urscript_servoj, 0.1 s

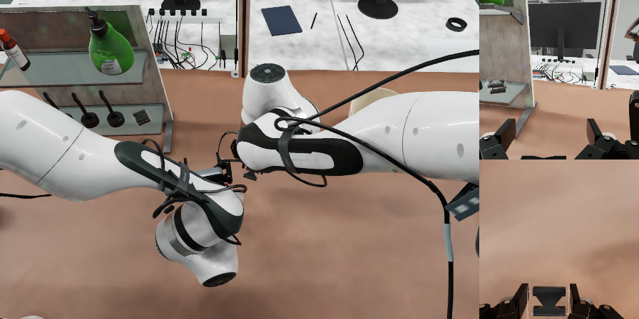R joints 52 30 -6 -99 8 130 60, 458 -34 128, -1 4 -100, -31 -95 -3, 51. L joints -11 42 -58 -127 115 80 -146, 457 112 182, 96 20 -22, 21 -98 2, 85. Camera 14 2 887, 53 0 -85, 2 -100 1
servoj([0.9034, 0.5281, -0.1111, -1.7271, 0.1343, 2.2757, 1.0450]) # right
rq_move(108) # right
servoj([-0.1977, 0.7399, -1.0089, -2.2247, 2.0089, 1.3909, -2.5401]) # left
rq_move(14) # left

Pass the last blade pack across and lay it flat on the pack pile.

servoj([0.9024, 0.5119, -0.1086, -1.6752, 0.0848, 2.1874, 0.9687]) # right
rq_move(224) # right
servoj([-0.2675, 0.7429, -1.0162, -2.2223, 2.0367, 1.3809, -2.5014]) # left
rq_move(15) # left
